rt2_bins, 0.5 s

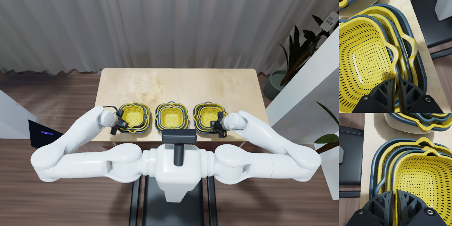R 309 -230 107, 27 35 -90, 96 0 29, 4. L 312 312 109, 24 -26 -93, -90 30 -32, 5. Camera -193 31 1240, 46 0 -89, 1 -100 0

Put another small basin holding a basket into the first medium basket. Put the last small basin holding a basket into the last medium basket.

0 125 125 131 128 128 128 193 126 130 130 129 128 128 191
